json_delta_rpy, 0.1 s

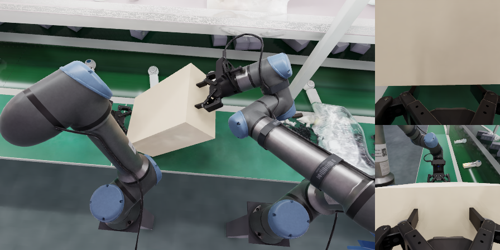R 379 33 342, 0 79 -61, 100 0 0, 88. L 378 300 76, 1 -92 -39, -100 0 -1, 88. Camera -91 40 1015, 46 2 -89, 8 -100 2

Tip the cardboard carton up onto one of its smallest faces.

{"right": {"position": {"x": 0.1, "y": 3.8, "z": 1.8}}, "left": {"position": {"x": 0.0, "y": 1.1, "z": -1.0}, "rotation": {"roll": -0.5, "pitch": 0.1, "yaw": 0.0}}}
